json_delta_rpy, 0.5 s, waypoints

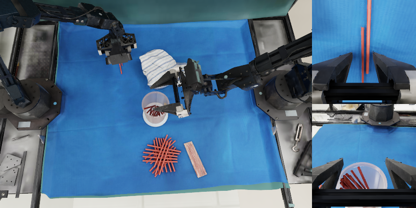R -44 16 174, -9 96 -25, 100 10 0, 67. L 210 154 18, -2 1 -100, -18 98 2, 32. Camera -271 28 795, 32 -2 -95, -4 -100 1

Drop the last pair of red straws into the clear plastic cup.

{"right": {"position": {"x": 0.0, "y": -0.1, "z": -0.3}, "rotation": {"roll": -0.1, "pitch": -0.4, "yaw": -0.2}, "grip": 1.00}, "left": {"position": {"x": -2.0, "y": -3.6, "z": 0.3}, "rotation": {"roll": -0.4, "pitch": -0.8, "yaw": -0.6}, "grip": 0.62}}
